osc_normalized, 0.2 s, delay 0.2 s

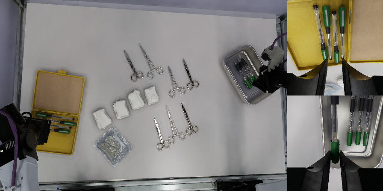R 435 -337 117, 35 25 -90, 51 -86 -3, 15. L 270 441 95, 20 21 -96, 97 -21 16, 24. Camera 303 199 850, 10 -13 -99, -1 -99 13

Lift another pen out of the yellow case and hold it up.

[0.002, -0.011, -0.019, -0.001, 0.003, 0.001, 1.00, -0.001, 0.021, -0.037, 0.016, 0.005, 0.020, 0.39]
